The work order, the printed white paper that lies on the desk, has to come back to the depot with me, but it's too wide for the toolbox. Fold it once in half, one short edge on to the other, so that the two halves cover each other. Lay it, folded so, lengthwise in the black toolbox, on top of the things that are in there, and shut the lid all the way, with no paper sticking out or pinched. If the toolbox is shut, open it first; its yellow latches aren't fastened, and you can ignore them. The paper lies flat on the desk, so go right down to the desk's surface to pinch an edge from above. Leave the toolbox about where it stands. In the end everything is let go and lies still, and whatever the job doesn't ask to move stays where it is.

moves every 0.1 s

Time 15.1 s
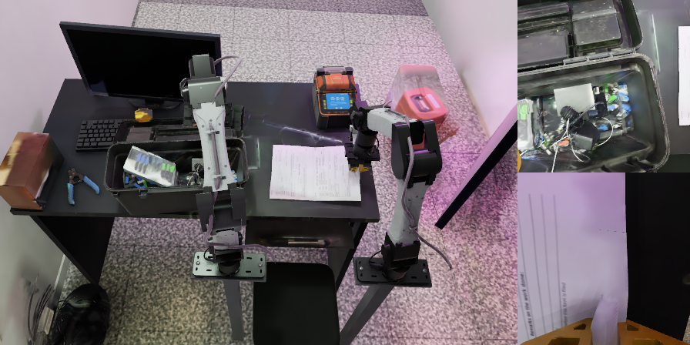C555 R585783449502600498600498496009 L476712439502588548600501492094

R511506501
R511506500
R510505501
R509506500
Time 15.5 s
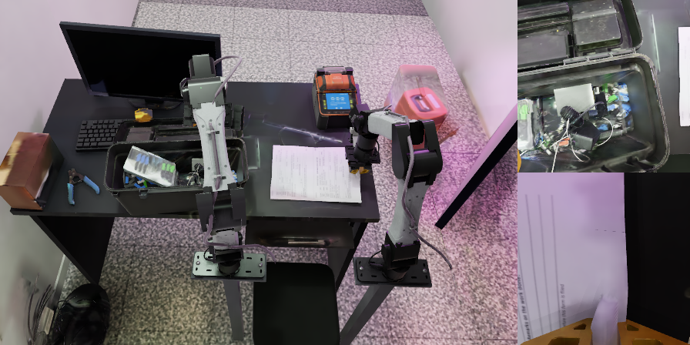C555 R586786449501600500600499497009 L476712439502588548600501492094

R509507500
R510507500
R510505500
R509503500
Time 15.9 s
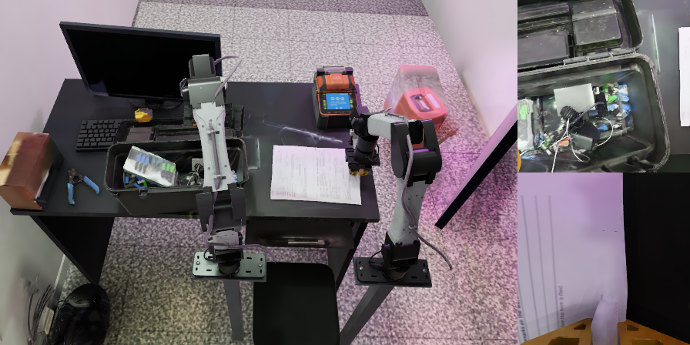C555 R586788449501600499600499497009 L476712439502588548600501492094

R508500500
R508499501
R508499501
R508499501
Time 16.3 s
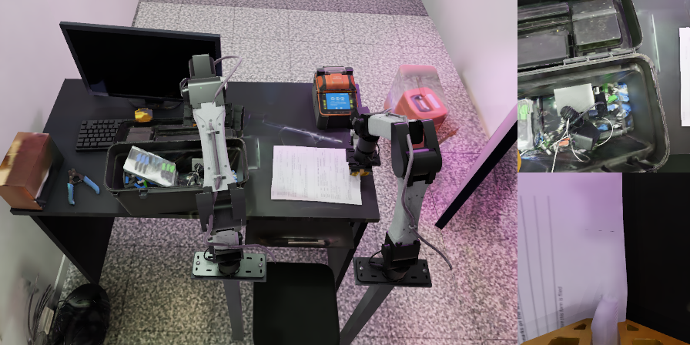C555 R586789449501600499600499497009 L476712439502588548600501492094

R506499500
R503499500
R502498501
R501498500
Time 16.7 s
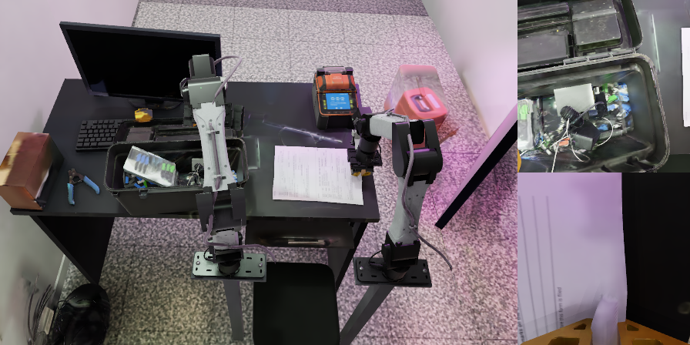C555 R588789449501600499600499498009 L476712439502588548600501492094

R501498500
hold
hold
hold
R500498501
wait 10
R500499500500501500537
R500499500500500500537
R500499500500500500522
